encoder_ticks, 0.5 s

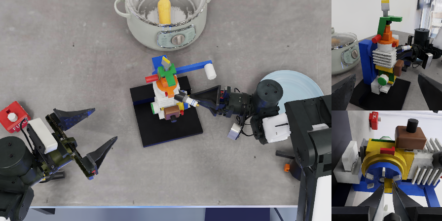R joints 10 125 50 77 -71 -93, 386 -75 101, 17 99 -2, -6 3 100, 9. L joints -10 48 23 17 42 7, 264 137 221, 60 -79 -13, -80 -60 1, 80. Camera 2 6 878, 41 -1 -91, -2 -100 0
2163,3468,2622,2926,1241,988,9,1932,2596,2308,2237,2526,2124,80

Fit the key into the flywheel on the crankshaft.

2164,3467,2621,2924,1243,986,30,1932,2596,2308,2237,2526,2124,80
